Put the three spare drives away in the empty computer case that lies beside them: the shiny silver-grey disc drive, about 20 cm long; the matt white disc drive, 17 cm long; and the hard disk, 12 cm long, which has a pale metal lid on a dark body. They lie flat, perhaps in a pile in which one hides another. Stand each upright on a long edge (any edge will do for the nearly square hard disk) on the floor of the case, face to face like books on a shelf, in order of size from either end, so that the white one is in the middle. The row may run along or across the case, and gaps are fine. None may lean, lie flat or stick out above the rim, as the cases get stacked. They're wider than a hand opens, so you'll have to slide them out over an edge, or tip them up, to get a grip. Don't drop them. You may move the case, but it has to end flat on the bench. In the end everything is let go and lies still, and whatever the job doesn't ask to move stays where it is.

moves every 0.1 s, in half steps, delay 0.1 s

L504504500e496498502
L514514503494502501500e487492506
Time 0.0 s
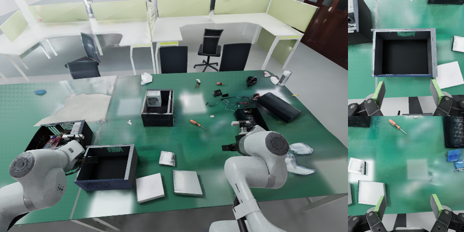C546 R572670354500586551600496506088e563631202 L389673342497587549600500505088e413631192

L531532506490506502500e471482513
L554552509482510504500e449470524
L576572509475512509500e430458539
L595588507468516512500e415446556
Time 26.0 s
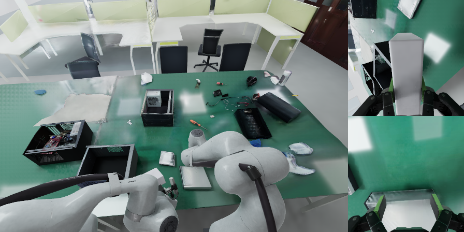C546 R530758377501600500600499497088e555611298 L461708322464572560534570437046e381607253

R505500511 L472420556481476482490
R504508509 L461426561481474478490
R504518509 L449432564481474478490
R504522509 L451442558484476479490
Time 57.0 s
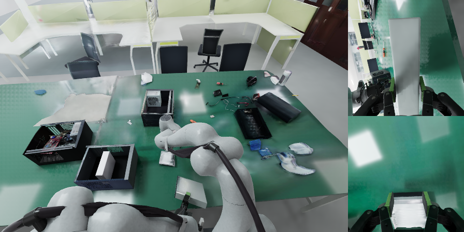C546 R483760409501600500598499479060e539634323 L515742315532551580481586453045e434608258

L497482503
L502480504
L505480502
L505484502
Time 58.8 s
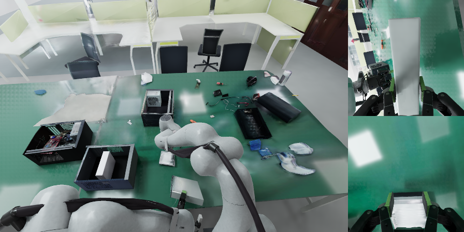C546 R483760409501600500598499479060e539634323 L508736316523554581483584448045e423605258

L442438501490484498490
R499508498 L442436501488484497490
R499514498 L438434503488480497490
R499522498 L431428506486476497490
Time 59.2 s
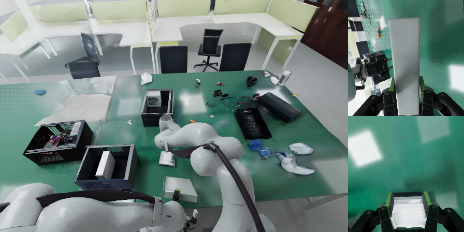C546 R483760409501600500598499479060e539634323 L499728316513560579488580442045e408604259

R500524500 L447436508490482498490
R500528500 L445430509489482496490
R499530503 L440428508487478495490
R498532505 L434422509486474493490
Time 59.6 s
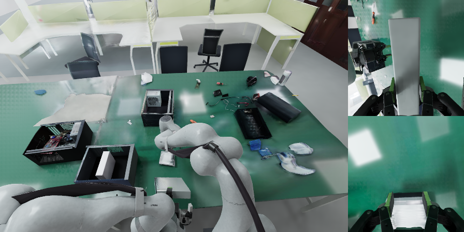C546 R483762408501600499598499479060e539635323 L489721316502565576495576435045e393605260

R499528507 L456434510491482493490
R499530507 L455430511492482491490
R499530507 L450428511490478491490
R500532509 L443424514487474490490
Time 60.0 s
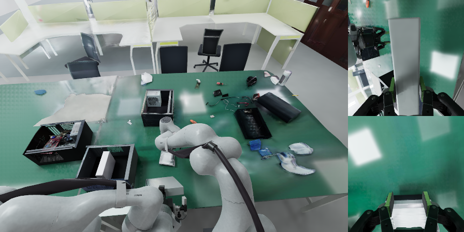C546 R483765407500600498598499479060e538636324 L479714315493571570504571429045e379608260

R497530503 L438418518488472488490
R497528499 L436414523487470486490
R496524495 L439416526490470487490
R497518493 L439418531489468485490
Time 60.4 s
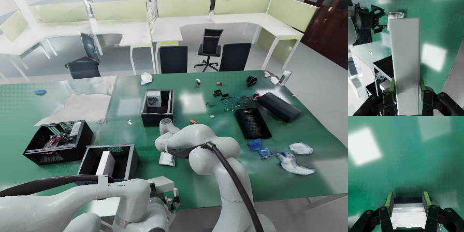C546 R482768407500600498598500480060e538637325 L467708315483577562516564425045e367614259

R499512492 L437418536491468484490
R501510493 L444422537491468484490
R502508490 L440424542493468483490
R503506486504500498500 L435428546493466483490e452538471
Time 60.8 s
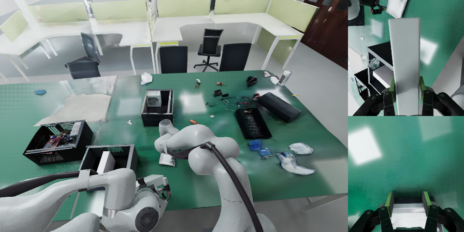C546 R481769406500600498598500480060e537638325 L456701317476582551531556423045e357620256

R501506482 L439432546495468483490e459534472
R500504476 L436436549495466483490
R500502470 L434438553494464481490
R500502465 L436440554496466482490
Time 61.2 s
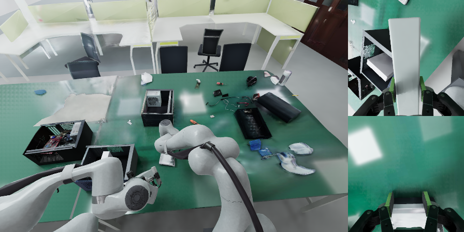C546 R481769406499600499598500480060e537638325 L445697320472587540545549425045e350626253

R500502459501498497500 L432442558496464482490
R499502452 L429446562498462481490
R499502452 L432448560498464481490
R500502450 L430452565500462480490
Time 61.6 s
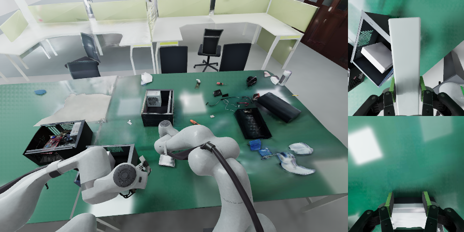C546 R480769404499600499598501482060e537637324 L433695325472591529560541431045e346630249

R499500448501498497500 L427454569500462480490
R500500450 L431456567503462481490
R499500448 L426458571503462481490
R501502447 L421460574505460482490
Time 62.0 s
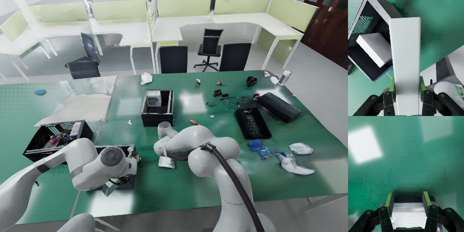C546 R479769401499600500599501483060e537635323 L423695330475595519574531440045e344633244

R501502447 L422460576505462482490
R501502447499500498500 L417460580508460483490
R499500448 L412458584510460483490
R499500448 L411458587511460484490
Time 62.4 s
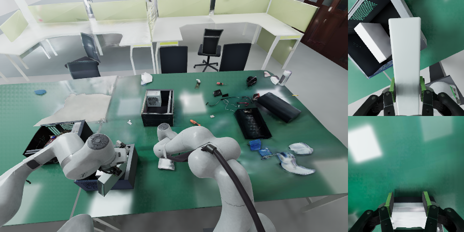C546 R479768398500600500599500485060e536633321 L412695336481598509585521452045e343634241

R499500448499500498500 L408458590513460485490
R498500446 L405458593514460487490
R498500446499500498500 L403460597515460489490
R499502452 L423458584517466493490
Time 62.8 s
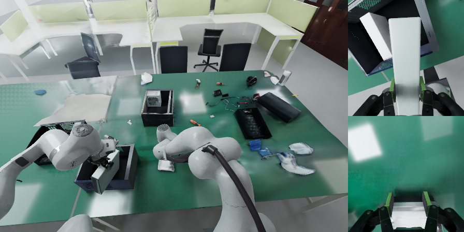C546 R478768395500600500599500486060e536632320 L400696342489599503593512466045e343636239

R499502452 L421458584517466495490
R500502454501500497500 L416458589518466496490
R499502452 L404458594517462495490
R500502454 L414458588517464499490
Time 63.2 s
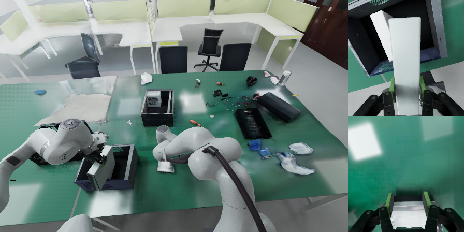C546 R477768393500600500599500487060e536631319 L392696348496600501597504476045e342637239

R501502452 L408458588517464499490
R501502452499500498500 L402456591518464501490
R500502450 L394456596518462501490
R502500454 L409454586518466505490
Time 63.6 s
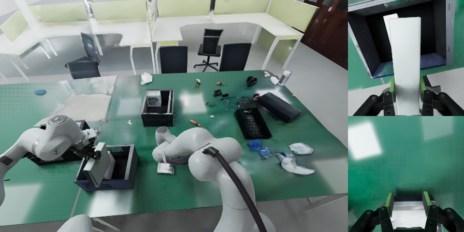C546 R477768390500600500599500488060e536630318 L382697354503600500599497488045e340639240

R501500452501500497500 L405454587517472508490
R499500448501498497500 L401452589516476511490
R499500448 L406450589515480513490
R499500444 L400450591515484515490
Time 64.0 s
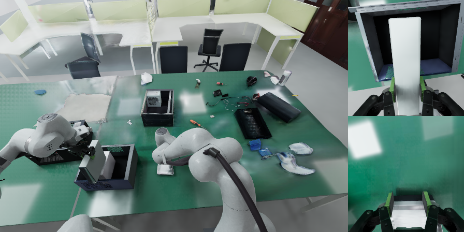C546 R476767388500600500599500489060e536629317 L373698359508600501600492497045e340639242

R499500442501498497500 L398448592516486517490
R500498441 L416446578516488517490
R501498436499498498500 L433442566516488517490
R501498436499498498500 L450440555516488517490
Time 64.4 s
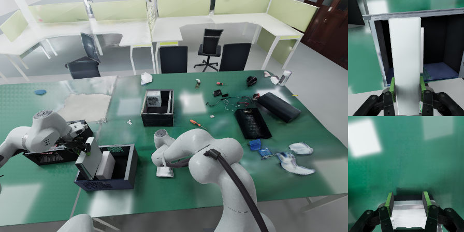C546 R475767384500600500600500491060e536627315 L365699365508600500600492498045e339639246

R502500434499498498500 L455440548516488517490
R503498436501498497500 L458442544516488517490
R501498436 L457442543516488517490
R503496436501498497500 L461446536514490518490
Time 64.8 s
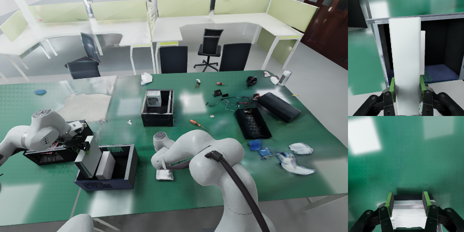C546 R474767379500600499600500493060e536626313 L363698368508600503600492499045e340638247

R503496436 L473460523509492516490
R503498446 L484478509503494512490
R504498448502498499500 L495496498501496506490
R504500450 L499506494
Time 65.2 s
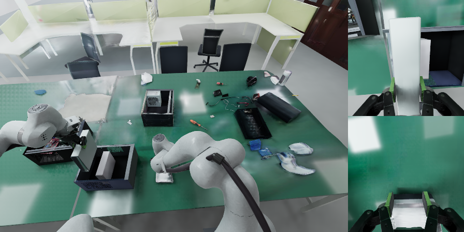C546 R474766374500600499600500495060e536624311 L359691372500600508600499501045e343634247

R504500450 L502510495
R506500449 L504510494
R505500447 L507510495
R504500448501500497500 L507508497
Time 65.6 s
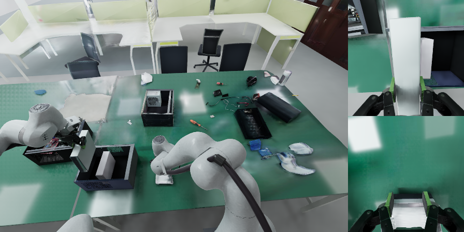C546 R473766371500600500600500496060e536623310 L358691372498600507600502503045e344633247

R505500452 L509506500
R505500456 L509504500
R506502463 L507502501
R505502467 L505500502
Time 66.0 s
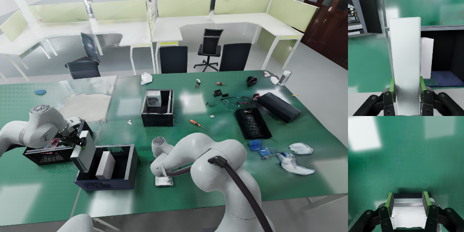C546 R473765369500600500600500497060e536622308 L358692371498600507600501503045e344633246

R506502469 L505500502
R506502469 L503500503
R505502472
R506502478
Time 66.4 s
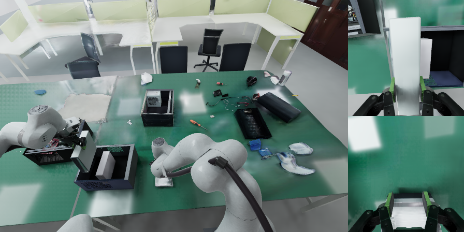C546 R473765367500600500600500496060e536621308 L358692371501600508600499503045e343634246

R504504485
R504506489
R503506492
R504506494
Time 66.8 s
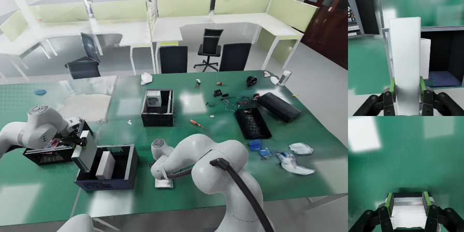C546 R474765366500600501600500496060e536620306 L359692372501600509600498502045e342635246

R505508496 L495498498
R503508497 L493498499
R503508497 L495498498
R503508497 L495498498
R503508497 L497498497
R503508497 L497498497
R503508497 L497498497
R503508497 L497498499
R503508497 L497498499
R503508497
R503514503 L498512496498500501490
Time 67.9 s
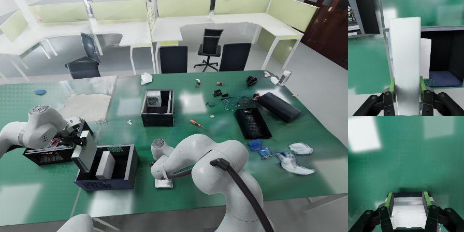C546 R474765366500600501600500496060e536620306 L359692371501600508600499502045e342635247

R503520507 L499528494
R503528512 L501542493496500500490
R505538515 L505554491
R504540518 L508560494
R504542518 L512562497499500498490
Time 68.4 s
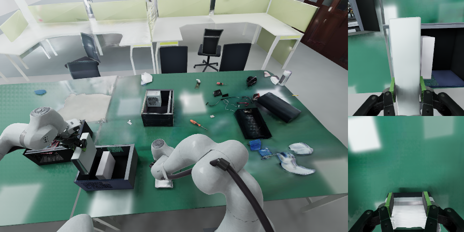C546 R474765366500600501600500496060e536620306 L357697370500600505600500503045e342635247

R503538507 L513562501
R502532495 L514560503
R498524486 L514560503
R495514483498498501500 L516560502
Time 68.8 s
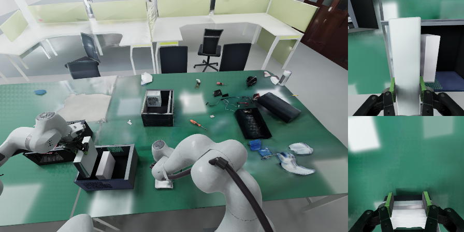C546 R475767364501600500600499496060e536621307 L357705369500600503600500504045e341636247

R493508479 L518560501
R491504475500496500500 L518560501
R493500473 L518560501505502496490
R492496471 L518560501505502496490
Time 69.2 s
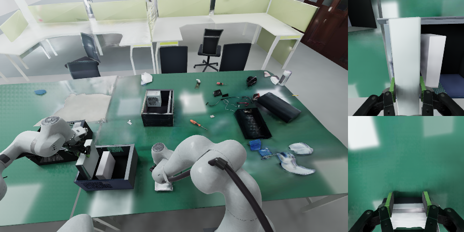C546 R474769360501600499600499498060e535621307 L357713369499600503600501504045e341637247

R493490473503496501500 L519558498505502496490
R493488475 L520558496504502494490
R495488474503496503500 L520558496506500493490
R494486476 L519558494506500493490
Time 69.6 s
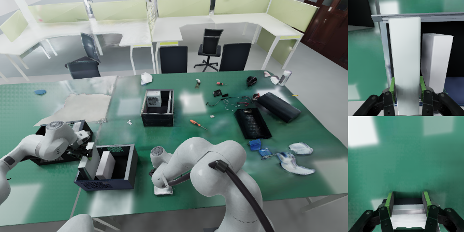C546 R474770354502600499600498499060e535620305 L356720368498600503600502503045e340638247

R494486476502496504500 L518558492506500493490
R494488476 L520558491506502493490
R494488476501496502500 L520554491506502493490
R492488477 L520550491506502493490
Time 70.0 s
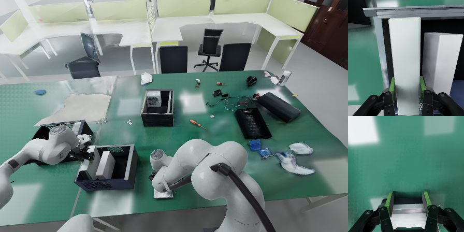C546 R474770349501600499600499502060e535618302 L356728367498600503600502503045e338640247

R492486477503496501500 L521536493504500494490
R491486475 L521522498504500494490
R491486475503496503500 L520512500504500494490
R491484475 L517508504505500496490
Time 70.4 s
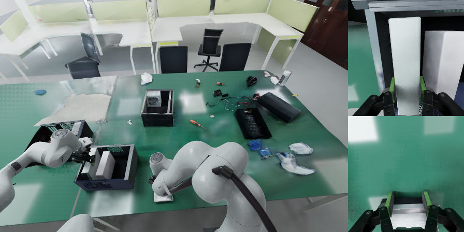C546 R474770344502600499600498504060e535617300 L357733366499600503600501503045e338642247

R492484477 L516506502505500496490
R492484477503498503500 L516506502505500496490
R490486478502496504500 L515508500505502496490
R490484478 L510506498
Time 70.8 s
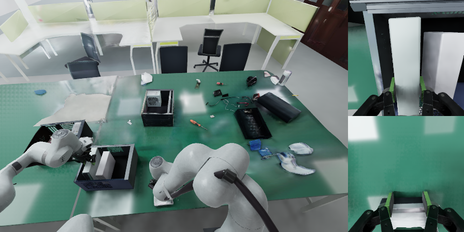C546 R474769339502600499600498505060e535616298 L358733366499600504600501503045e337642247

R491486475 L505504496
R490488472501498502500 L500502496
R491488474 L497500497
R490488472501498502500 L497498497
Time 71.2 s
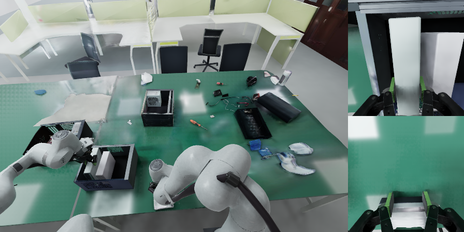C546 R474769334502600499600498507060e536614296 L359734366501600505600499503045e337643246

R489486474 L497498497
R490484476502498504500
R488484488
R488482488
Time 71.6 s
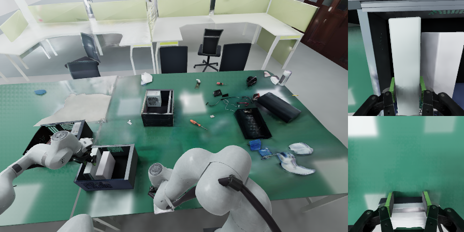C546 R475769328503600499600497509060e536614293 L359734366501600505600499503045e336643246

R487482490
R486484489
R486484489
R484486487
